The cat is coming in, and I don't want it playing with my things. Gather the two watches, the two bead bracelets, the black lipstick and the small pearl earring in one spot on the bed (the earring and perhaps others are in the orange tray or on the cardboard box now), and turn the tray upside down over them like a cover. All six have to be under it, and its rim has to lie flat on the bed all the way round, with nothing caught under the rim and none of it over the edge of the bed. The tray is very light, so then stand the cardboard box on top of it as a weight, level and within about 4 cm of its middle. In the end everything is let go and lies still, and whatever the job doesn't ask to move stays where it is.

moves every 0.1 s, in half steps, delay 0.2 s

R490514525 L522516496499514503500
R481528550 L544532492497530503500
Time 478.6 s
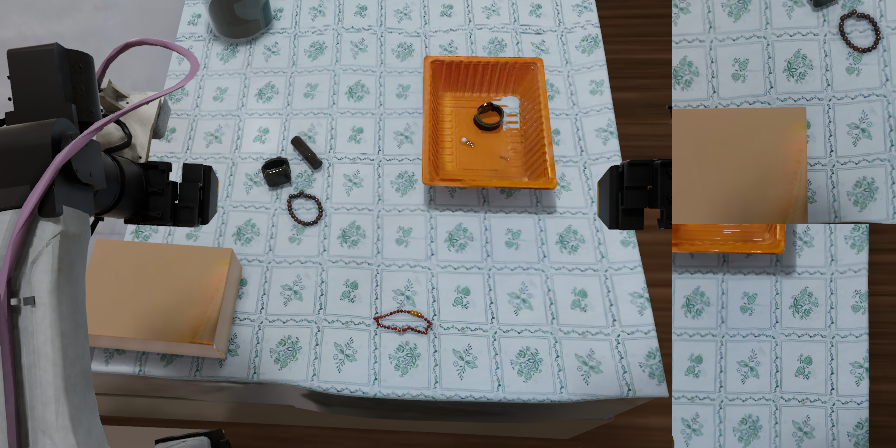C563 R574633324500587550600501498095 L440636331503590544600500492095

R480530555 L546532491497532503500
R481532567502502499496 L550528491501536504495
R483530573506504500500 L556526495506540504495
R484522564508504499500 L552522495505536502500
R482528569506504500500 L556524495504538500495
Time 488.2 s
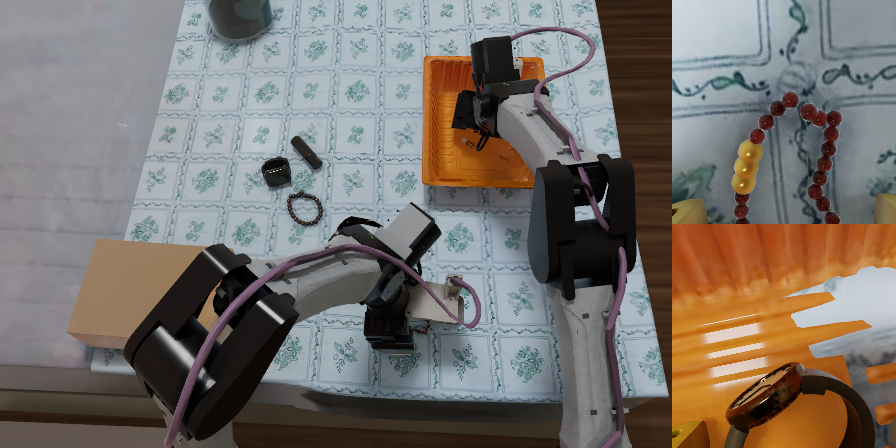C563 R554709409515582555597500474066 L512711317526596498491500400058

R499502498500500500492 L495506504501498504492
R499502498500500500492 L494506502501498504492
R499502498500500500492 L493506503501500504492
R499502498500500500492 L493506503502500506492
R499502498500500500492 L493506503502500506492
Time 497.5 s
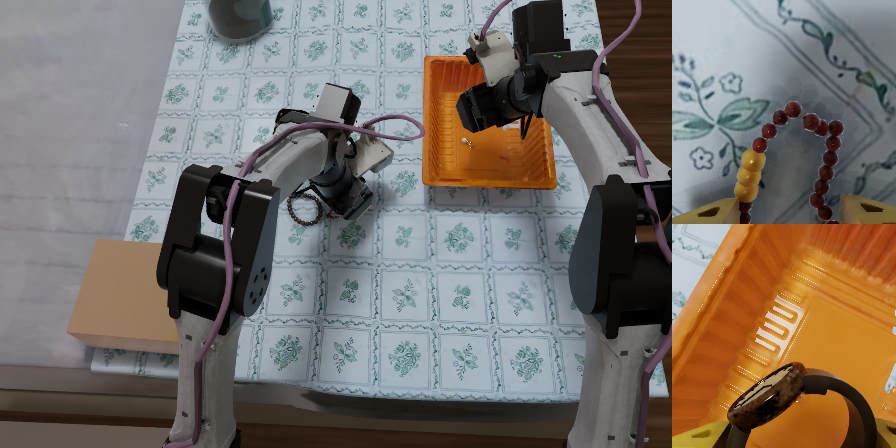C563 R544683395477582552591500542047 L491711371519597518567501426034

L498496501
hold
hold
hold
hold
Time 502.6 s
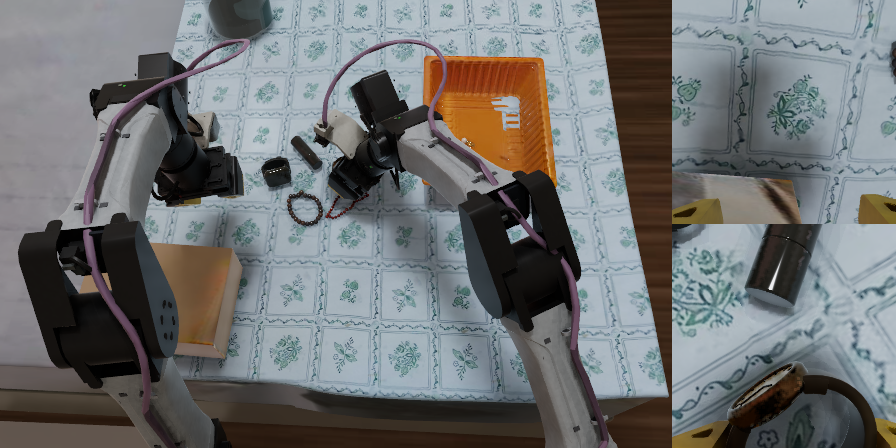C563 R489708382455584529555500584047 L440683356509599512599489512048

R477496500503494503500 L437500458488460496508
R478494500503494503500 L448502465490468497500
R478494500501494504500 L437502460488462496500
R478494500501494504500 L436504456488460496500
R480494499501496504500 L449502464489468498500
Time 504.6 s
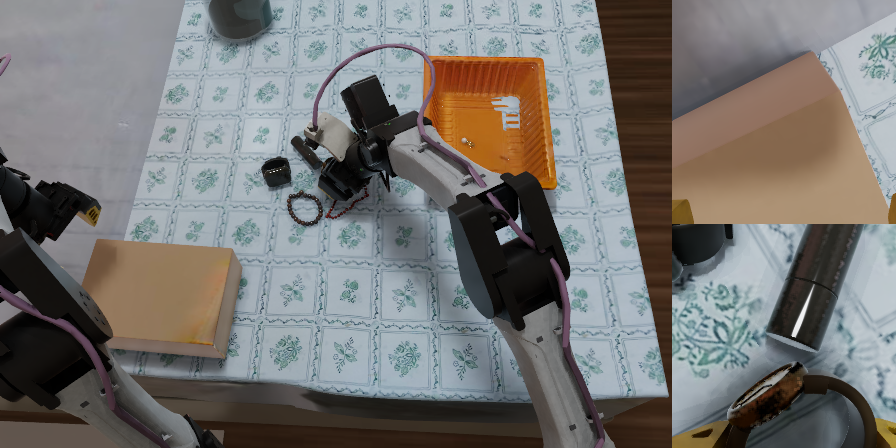C563 R484710383452582530552500585047 L392680335509600504548492588071

L438538456480450488500
L464562462479460478500
L485574472482472470500
L498574479485480467500
L508564486488486470500
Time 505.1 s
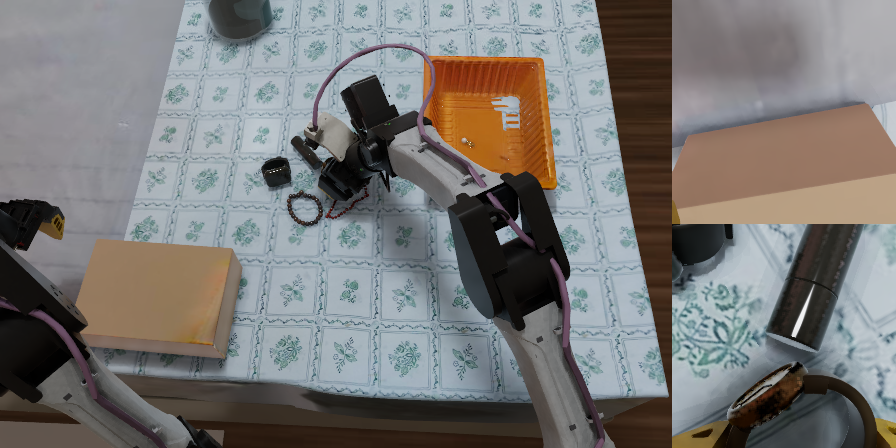C563 R484710383452582530552500585047 L381684329513599500523497597080

L512550491492488475500
L512540493494490479500
L512536491495492481500
L509536490495492481500
L509536490493494481500
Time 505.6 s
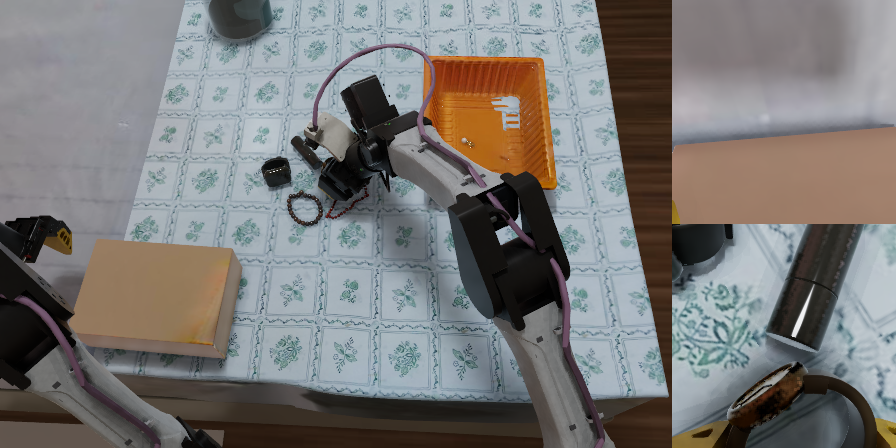C563 R484710383452582530552500585047 L382694328525597497516499599080

L509536490493494483500
L509534490493494483500
L509530490494494485500
L508526488495494487500
L506522489495494487500
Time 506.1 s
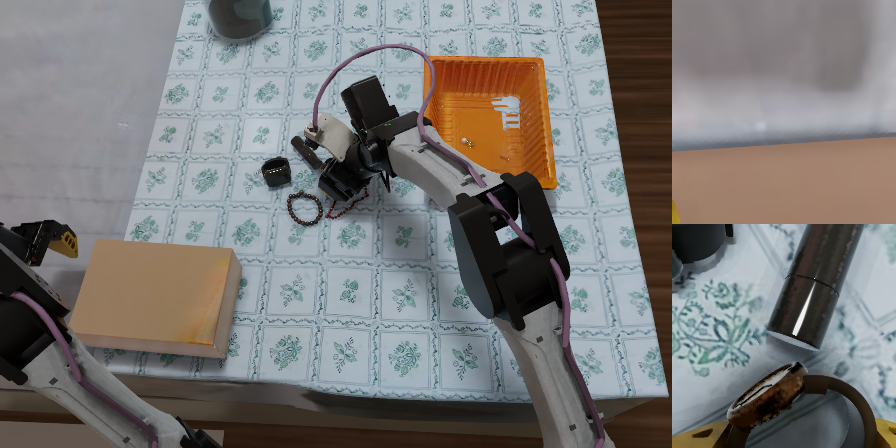C563 R484710383452582530552500585047 L383697328530595497514499599080

L506520487496496489500
L506520487494496490500
L506520487494496490500
L506520489494496490500
L506518489495496491500
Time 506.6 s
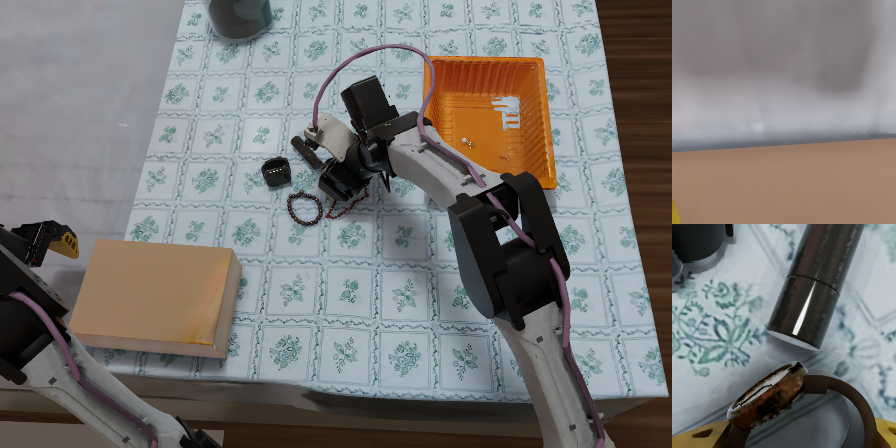C563 R484710383452582530552500585047 L383698328532595497513498599080

L507510491495498493500
L506502493
L507500495
L505500496
hold
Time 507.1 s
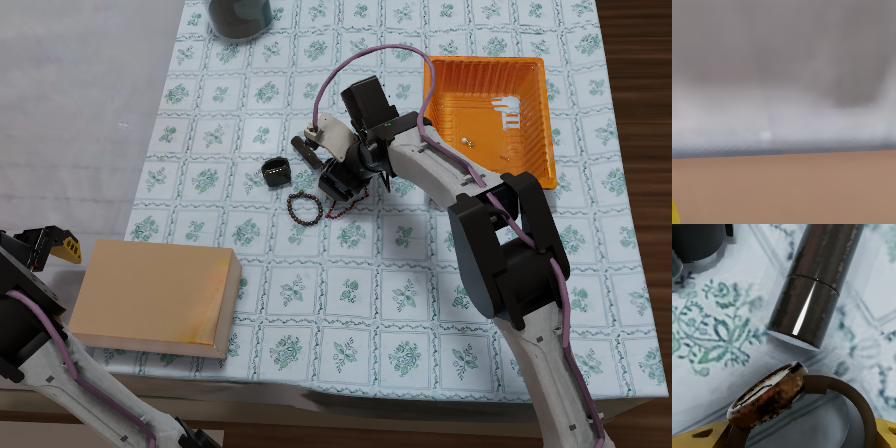C563 R484710383452582530552500585047 L383700327535594496511500599080

hold
hold
hold
R500498500500500500514 L514502499
R500498500500500500510 L529504497
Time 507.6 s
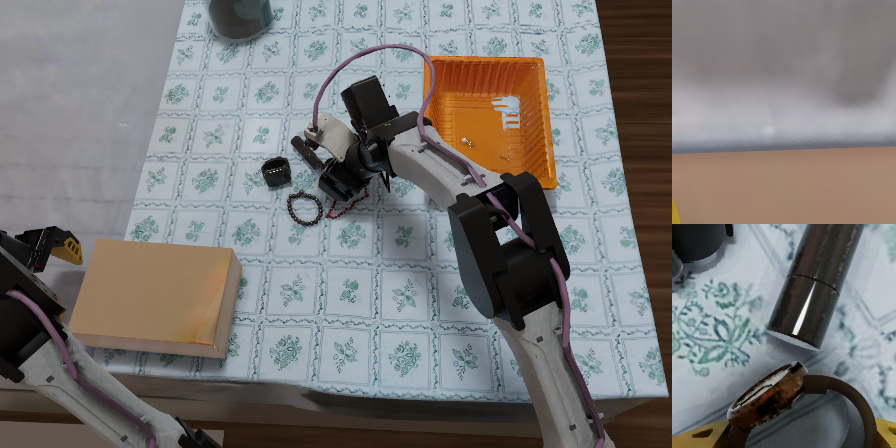C563 R484710383452582530552500585047 L384700326536593495511500599080

R500498500500500500505 L546504497
L548494507507504506500
L555482520511512513500
L569478523513516510500
R507470495 L579480516508518505500
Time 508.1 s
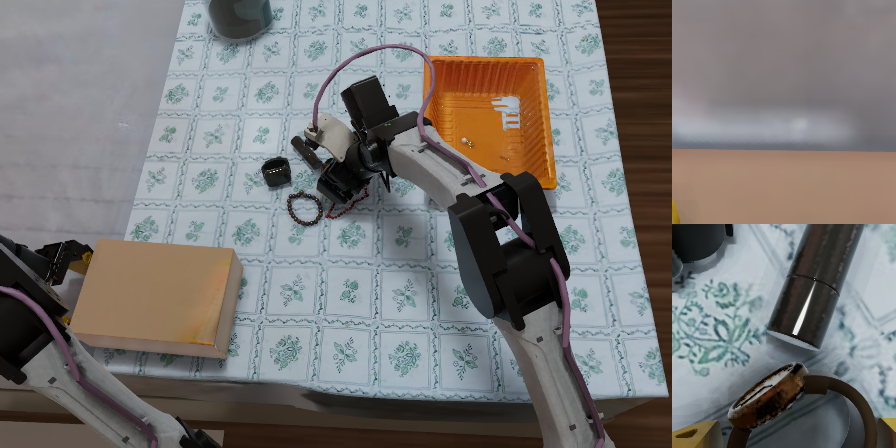C563 R484710383452582530552500585057 L390705322539592492511505599080

R516440492 L579484510506518500500
R522414485 L571484507504516499500
R521428488 L550482506504512500500
R534436489 L553482503504512499500
R549448488 L559482498504514499500
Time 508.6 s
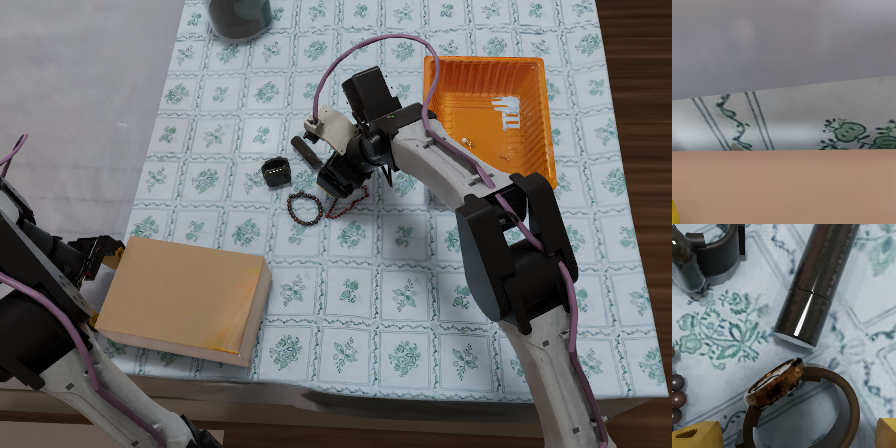C563 R485702382451582531552499585057 L401705324535593491519503598080

R560450483492498497500 L569482497504516499500
R576454490494500496495 L575482494504518499500
R585460497495500498495 L573482495504518499500
R590474499495500498500 L571482494504518499500
R592494501493500498494 L570482492504518499500
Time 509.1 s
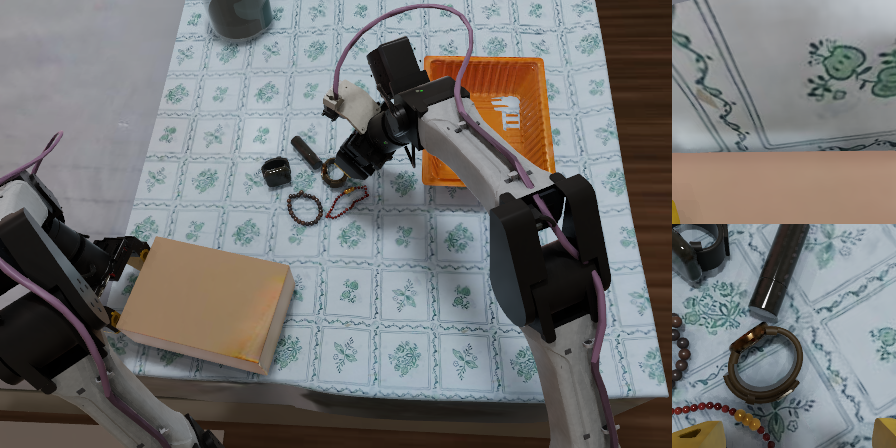C563 R495689383452581533554498584054 L410705324534593488526503597080

R592508499492500497495 L571484490504518499500
R588510500493498498500 L570484488505518496500
R558508495494496500500 L553484492505514496500
R557502497496496500495 L552484491505514496500
R561502498496496500495 L556484489504516499500
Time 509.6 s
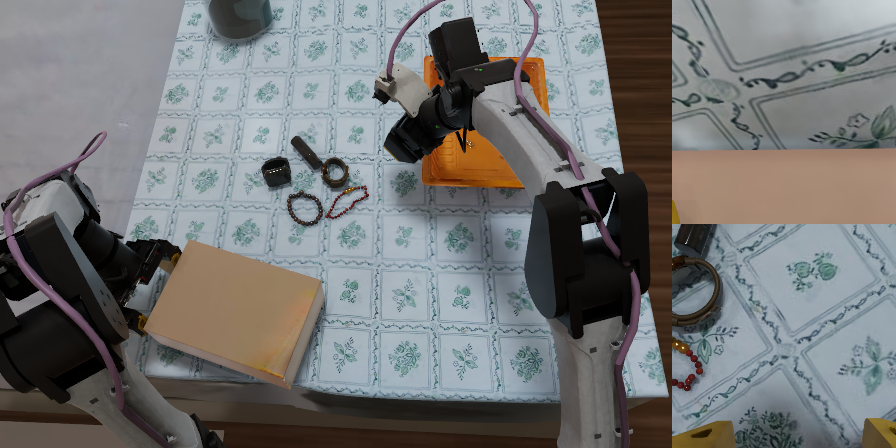C563 R514687386454582535558498582048 L421704322533593485534503594080

R575502501 L567486485503518497500
R558500499 L557486486503516497500
R564498505496498501495 L550486485503512497500
R563496508497498503495 L544486485503512497500
R573498510497498503500 L551486482503514497500
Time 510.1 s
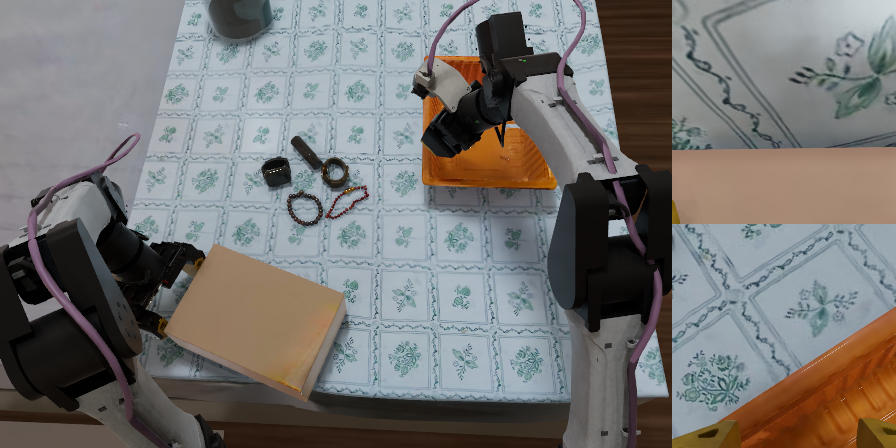C563 R528687388456583534559498580042 L429704321532593484540502592080

R554508507 L545486485501512497500
R557534508492498501495 L544486485501512497500
R553558509490498502495 L544486485503512497500
R552574512488498502500 L545488483503512497500
R536570505488498502500 L538488483500510496500
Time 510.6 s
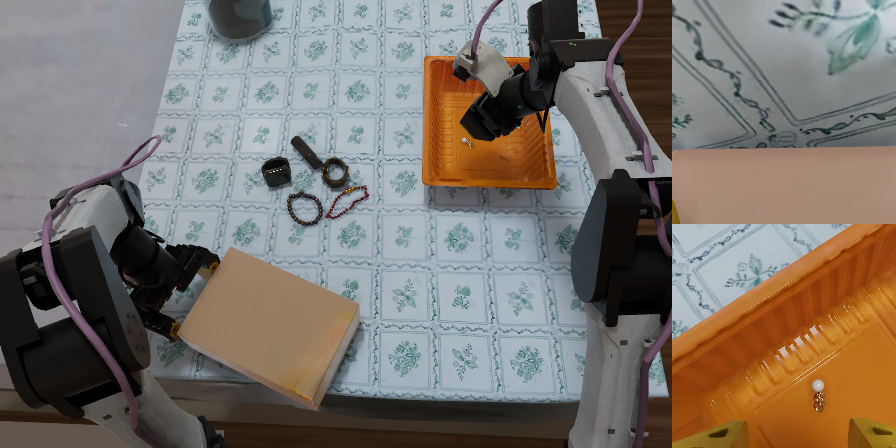C563 R541683392456581539561495579036 L434704319531594483544502590080

R519570505490496502500 L527488487500508496500
R500564506493496503500 L520488490500506496500
R490568508493494503500 L520488490500506496500
R488572507493496503500 L520488490500506496500
R487572505493496503500 L520488490500506496500
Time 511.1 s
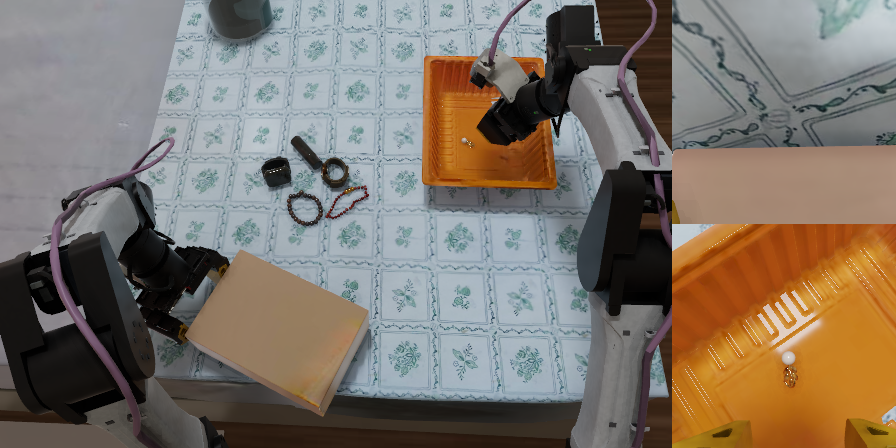C563 R548690393457582538562496578035 L437704318530594483546502589080

R486564503493496503500 L518488491500506496500
R485564499493496503500 L512490491
R486566497491496504500 L506492493
R485568495489496504500 L504494494
R485570495489496504500 L502496495
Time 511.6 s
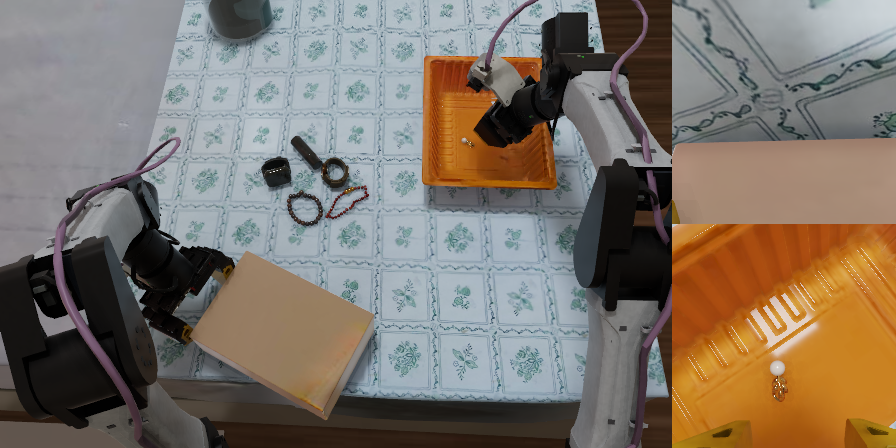C563 R547694395457581539562495578035 L439703318531593483548501588080

R486564492488496502500
R488556492488496502500
R487552490489496504500
R487550490489496504500
R487548490489496504500
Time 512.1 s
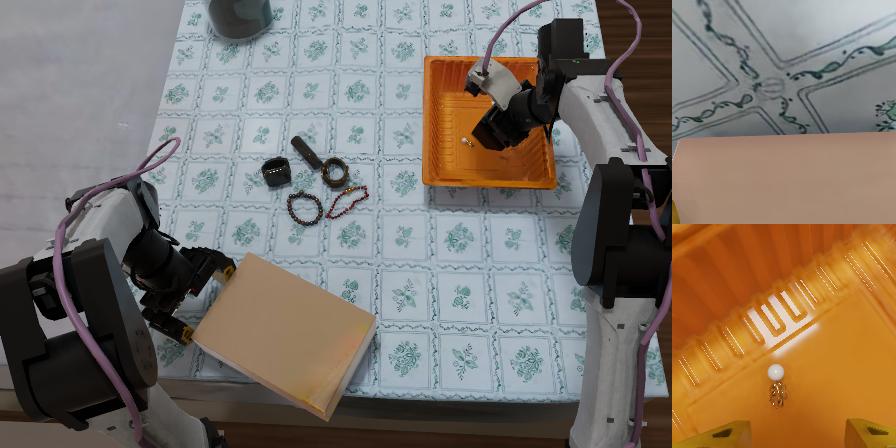C563 R547697396457582539562495578035 L439702317532593482549500587080

R489550489488496502500
R490544491490498502500
R493526492494498502500
R495504498
R497494499
